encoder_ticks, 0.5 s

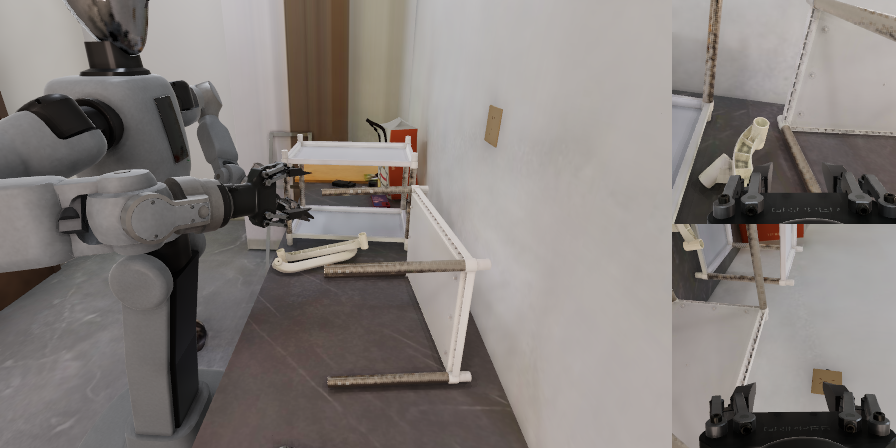R joints -126 17 87 123 -16 35 -6, 425 -223 424, 62 77 -15, 2 18 98, 61. L joints 151 -14 -48 -131 -62 -30 -25, 361 266 163, 91 -24 -35, -16 -96 23, 46. Camera 514 -856 646, -5 91 -41, 100 6 0
610,2243,3034,3452,1862,2445,1978,61,3761,1892,1507,554,1337,1703,1762,46

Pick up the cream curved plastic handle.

610,2243,3034,3452,1862,2445,1978,62,3405,1707,1908,634,1465,1805,1619,46
